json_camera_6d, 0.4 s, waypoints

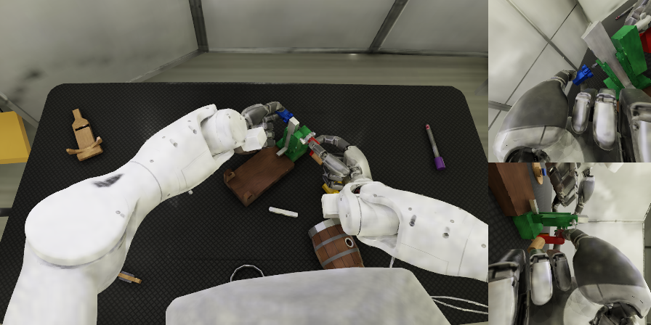R 162 -47 778, -76 -48 44, -57 18 -80, 14, tips -37 -86 195, -35 -105 195, -18 -77 99, 1 -78 93, 19 -85 82. L 89 -121 813, 91 -36 22, -4 44 90, 19, tips -44 84 194, -44 112 196, -21 74 101, -1 77 95, 18 83 84. Camera 786, 0 -42 -91
{"right": {"position": [0.162, -0.047, 0.778], "rotation": [-0.306, 0.859, 0.411, -0.571, 0.180, -0.801], "gripper": 0.014, "thumb": [-0.037, -0.086, 0.195], "index": [-0.035, -0.105, 0.195], "middle": [-0.018, -0.077, 0.099], "ring": [0.001, -0.078, 0.093], "little": [0.019, -0.085, 0.082]}, "left": {"position": [0.089, -0.121, 0.813], "rotation": [0.421, 0.821, -0.386, -0.036, 0.441, 0.897], "gripper": 0.019, "thumb": [-0.044, 0.084, 0.194], "index": [-0.044, 0.112, 0.196], "middle": [-0.021, 0.074, 0.101], "ring": [-0.001, 0.077, 0.095], "little": [0.018, 0.083, 0.084]}}

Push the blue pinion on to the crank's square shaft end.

{"right": {"position": [0.162, -0.047, 0.778], "rotation": [-0.306, 0.859, 0.410, -0.570, 0.180, -0.802], "gripper": 0.000, "thumb": [-0.037, -0.086, 0.195], "index": [-0.035, -0.105, 0.195], "middle": [-0.018, -0.077, 0.099], "ring": [0.001, -0.078, 0.093], "little": [0.019, -0.085, 0.082]}, "left": {"position": [0.093, -0.117, 0.811], "rotation": [0.418, 0.820, -0.390, -0.051, 0.450, 0.891], "gripper": 0.000, "thumb": [-0.044, 0.084, 0.194], "index": [-0.044, 0.112, 0.196], "middle": [-0.021, 0.074, 0.101], "ring": [-0.001, 0.077, 0.095], "little": [0.018, 0.083, 0.084]}}
